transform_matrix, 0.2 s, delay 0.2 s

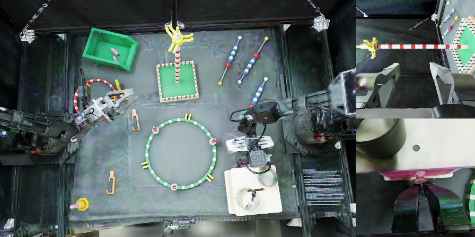R -116 -226 61, -64 -4 -77, -6 100 0, 0. L 101 150 197, 57 -82 0, 0 0 -100, 49. Camera -165 19 1052, 21 -1 -98, -4 -100 0
right matrix: -0.764 -0.060 -0.642 -0.116 -0.047 0.998 -0.037 -0.226 0.643 0.002 -0.766 0.061; gripper: 0.000
left matrix: -0.824 0.002 0.567 0.101 -0.567 -0.004 -0.824 0.150 0.001 -1.000 0.005 0.197; gripper: 0.049

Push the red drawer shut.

right matrix: -0.763 -0.060 -0.644 -0.104 -0.043 0.998 -0.042 -0.226 0.645 -0.004 -0.764 0.071
left matrix: -0.823 0.002 0.568 0.101 -0.568 -0.005 -0.823 0.150 0.001 -1.000 0.005 0.197; gripper: 0.050
